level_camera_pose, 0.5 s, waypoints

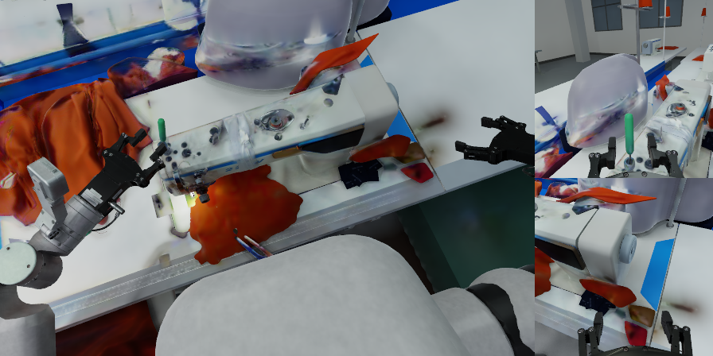R 375 597 305, -53 60 60, 76 3 65, 70. L -212 560 270, 59 5 81, 81 4 -59, 39. Camera 857, -1 94 35, 100 1 0
R594649326447560560576503565070 L447640318559505581581504441039

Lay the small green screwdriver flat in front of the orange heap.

L451641324558505581581504441030
